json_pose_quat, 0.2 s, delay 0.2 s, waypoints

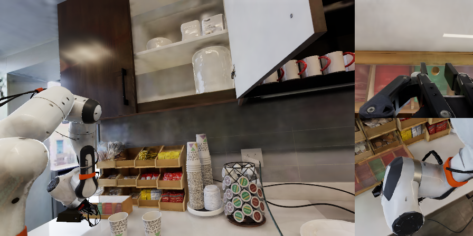R 389 507 49, 62 35 -71, -49 87 0, 30. Camera 12 -614 469, 71 69 8, 70 -71 -10
{"arm": {"position": [0.389, 0.507, 0.049], "rotation": [0.370, -0.235, 0.894, 0.098], "gripper": 0.030}}

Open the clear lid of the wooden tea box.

{"arm": {"position": [0.400, 0.518, 0.037], "rotation": [0.367, -0.242, 0.893, 0.100]}}
